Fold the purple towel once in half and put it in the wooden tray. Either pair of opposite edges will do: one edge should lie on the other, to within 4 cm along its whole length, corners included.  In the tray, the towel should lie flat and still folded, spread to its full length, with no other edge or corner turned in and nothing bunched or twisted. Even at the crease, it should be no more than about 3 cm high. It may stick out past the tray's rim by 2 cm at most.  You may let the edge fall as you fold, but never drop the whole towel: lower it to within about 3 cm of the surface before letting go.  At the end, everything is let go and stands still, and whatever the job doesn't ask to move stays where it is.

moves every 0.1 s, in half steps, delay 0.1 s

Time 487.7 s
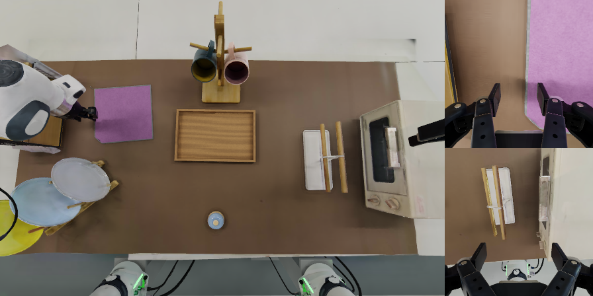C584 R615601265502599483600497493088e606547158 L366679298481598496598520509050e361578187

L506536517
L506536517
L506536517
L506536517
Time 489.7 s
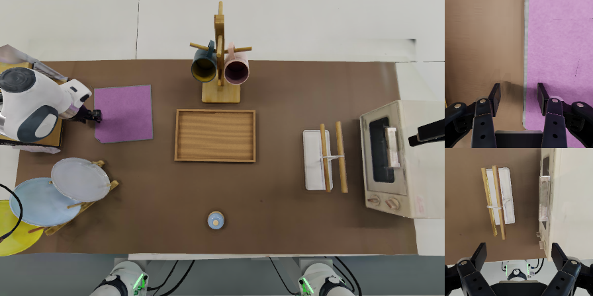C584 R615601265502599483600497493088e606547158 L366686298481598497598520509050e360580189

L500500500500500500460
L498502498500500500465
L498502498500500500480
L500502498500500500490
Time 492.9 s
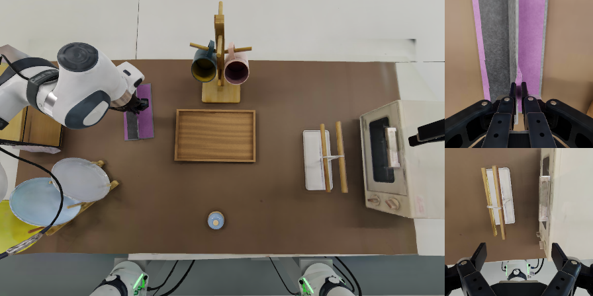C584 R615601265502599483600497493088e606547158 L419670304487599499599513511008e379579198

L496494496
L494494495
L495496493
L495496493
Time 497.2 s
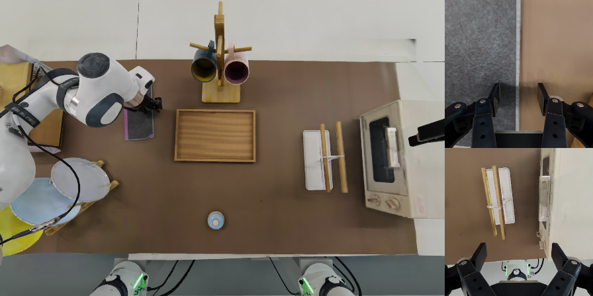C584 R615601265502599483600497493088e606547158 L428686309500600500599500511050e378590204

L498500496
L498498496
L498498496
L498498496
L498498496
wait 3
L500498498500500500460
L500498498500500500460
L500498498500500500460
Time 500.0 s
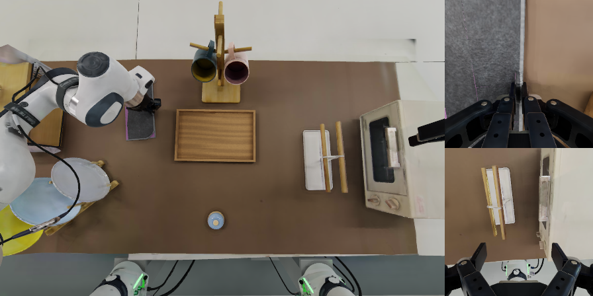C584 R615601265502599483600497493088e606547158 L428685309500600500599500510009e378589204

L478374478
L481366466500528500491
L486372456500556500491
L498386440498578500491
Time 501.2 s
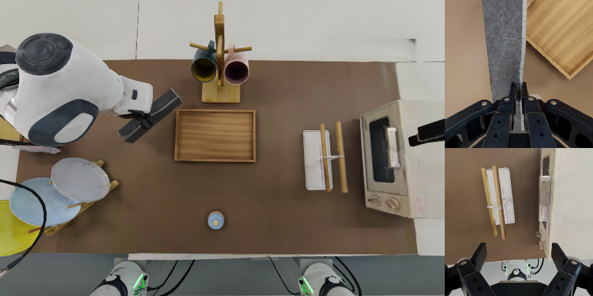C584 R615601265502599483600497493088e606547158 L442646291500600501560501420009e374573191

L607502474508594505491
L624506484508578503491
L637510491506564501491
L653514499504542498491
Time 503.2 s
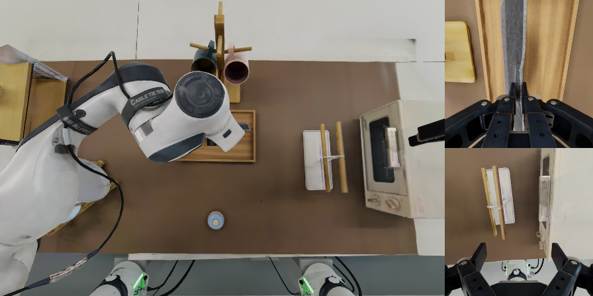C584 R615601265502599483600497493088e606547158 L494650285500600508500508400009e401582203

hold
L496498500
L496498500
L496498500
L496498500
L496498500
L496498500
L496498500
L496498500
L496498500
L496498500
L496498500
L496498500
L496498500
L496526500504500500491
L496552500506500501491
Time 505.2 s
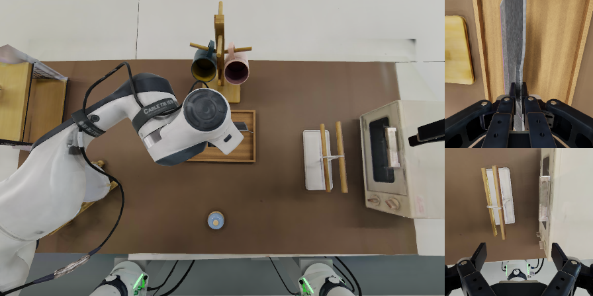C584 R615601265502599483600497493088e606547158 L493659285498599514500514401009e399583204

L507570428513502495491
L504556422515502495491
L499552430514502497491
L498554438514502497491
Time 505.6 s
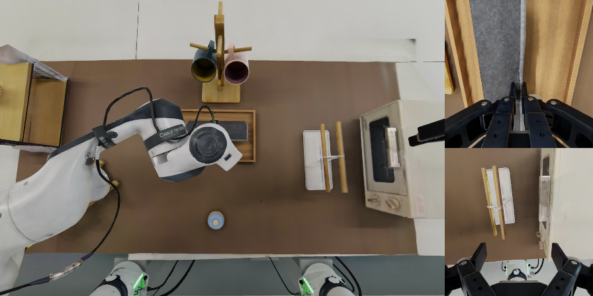C584 R615601265502599483600497493088e606547158 L494672277499598520500520402009e395582203

L497552451510502499491
L497550466508502497491
L500532478506502497491
L501514488504500496491
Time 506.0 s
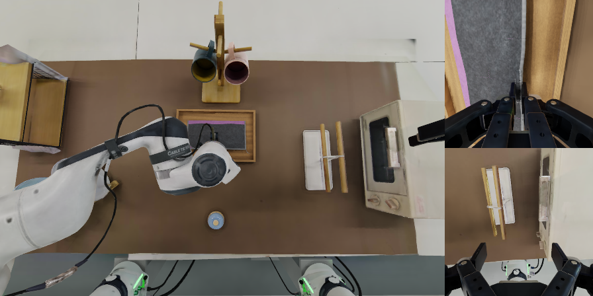C584 R615601265502599483600497493088e606547158 L494680271499597524500524403009e393581202

L503502490
L505496494
L505496494
L505496492
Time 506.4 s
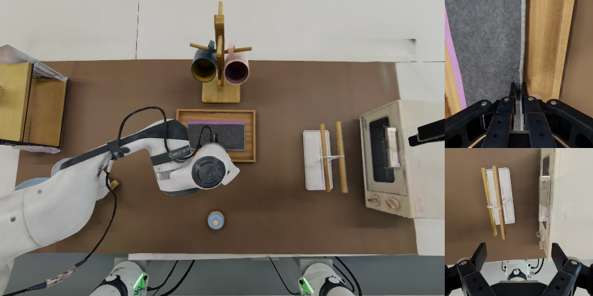C584 R615601265502599483600497493088e606547158 L494681271499597524500524403009e393581202

L503498492
L501500494
hold
hold
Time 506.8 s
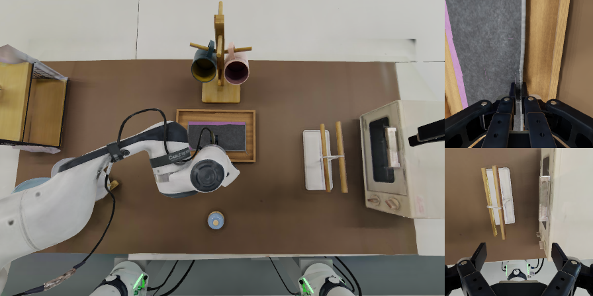C584 R615601265502599483600497493088e606547158 L494681270500597526500526403009e393580201

hold
L502500502500500500536
L502500502500500500536
L502500502500500500536
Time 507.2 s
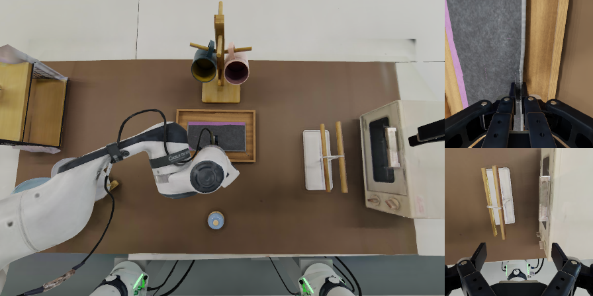C584 R615601265502599483600497493088e606547158 L494681270500597526500526403014e393579201

L502500502500500500526
L502500502500500500514
hold
hold
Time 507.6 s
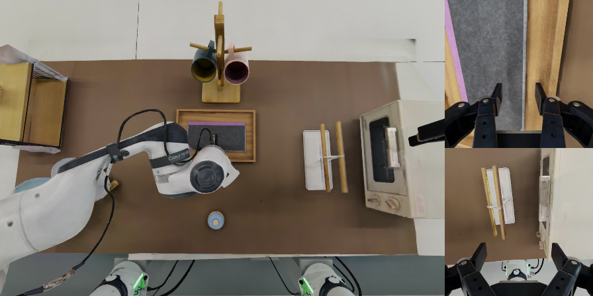C584 R615601265502599483600497493088e606547158 L494681270500597526500526403045e393579201

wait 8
L502472498
L503444494
L501402490
L495368485
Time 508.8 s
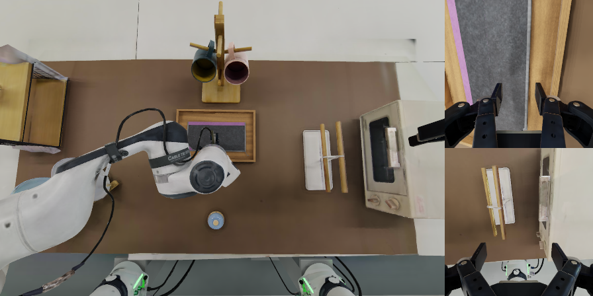C584 R615601265502599483600497493088e606547158 L495677270501596527500527404045e393578200

L487350485
L483348484495502506500
L483370486495502506500
L485394485494504503500
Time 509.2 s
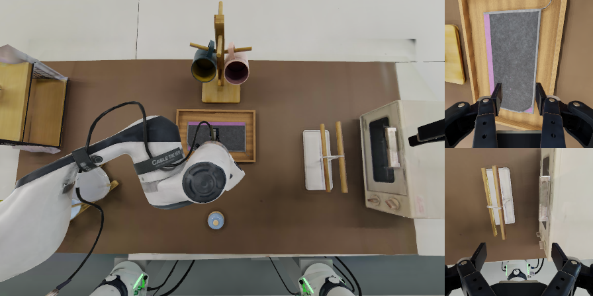C584 R615601265502599483600497493088e606547158 L496656271501596529502529404045e391572195

L487436485492504503500
L488470483490504503500
L488490483490504503500
L490498481490504501500
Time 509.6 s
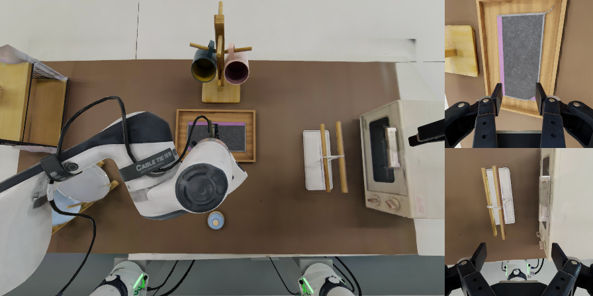C584 R615601265502599483600497493088e606547158 L495646271500595530501530405045e392569192

L490498481490504501500
L490498481490504501500
L491496485492502501500
L495494491
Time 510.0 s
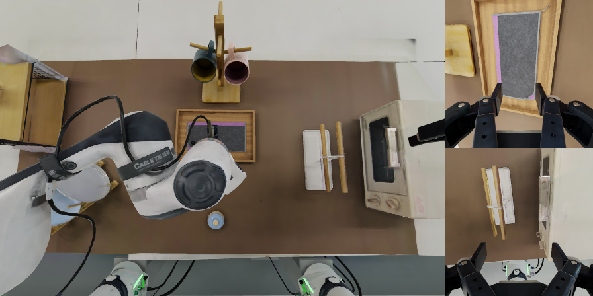C584 R615601265502599483600497493088e606547158 L495646270500596527500527404045e391569192

L496496496
hold
hold
hold
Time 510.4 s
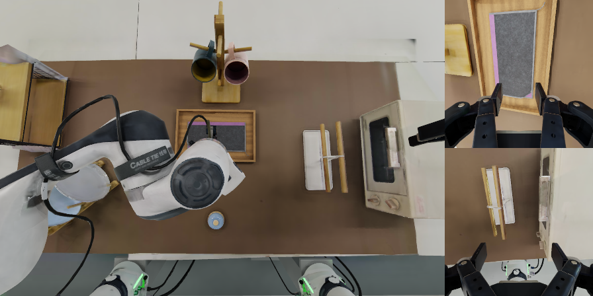C584 R615601265502599483600497493088e606547158 L494646269500597525500525403045e391568191

hold
hold
hold
hold
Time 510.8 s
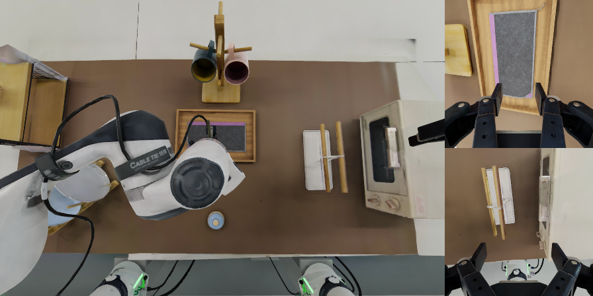C584 R615601265502599483600497493088e606547158 L494646269500597525500525403045e391568191

hold
hold
hold
hold
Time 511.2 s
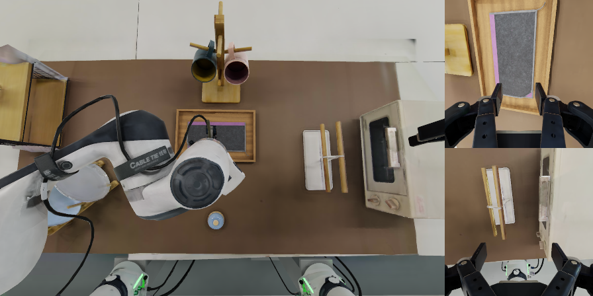C584 R615601265502599483600497493088e606547158 L494646269500597526500526403045e391568191

hold
hold
hold
hold
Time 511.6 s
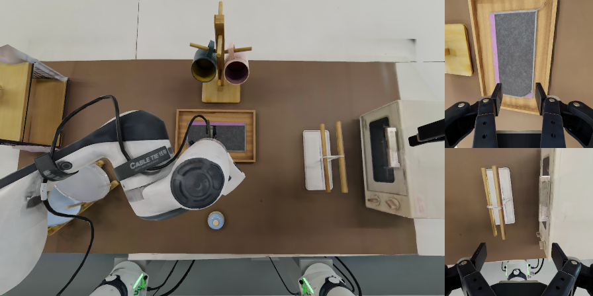C584 R615601265502599483600497493088e606547158 L494646269500597526500526403045e391568191

done
